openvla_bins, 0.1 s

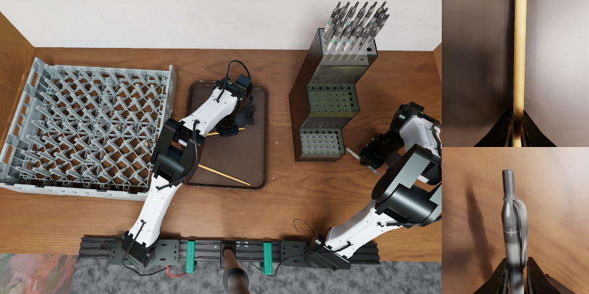R 462 44 884, -6 41 91, -74 59 -31, 12. L 9 -55 963, -9 37 93, 21 92 -34, 6. Camera 906, -1 -34 -94

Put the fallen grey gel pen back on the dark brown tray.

124 131 110 128 124 113 0 128 129 128 127 129 128 53
